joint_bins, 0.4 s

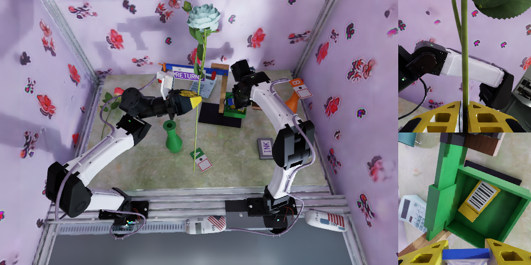R joints 19 102 97 -59 9 99, 417 -194 193, 45 -1 -89, -89 -13 -44, 30. L joints -36 75 61 35 52 -45, 235 -16 428, 4 -98 21, -88 7 47, 4. Camera -188 -22 942, 51 1 -86, -2 -100 -2

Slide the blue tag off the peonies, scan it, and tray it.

128 129 123 133 128 128 50 122 139 131 148 138 114 0
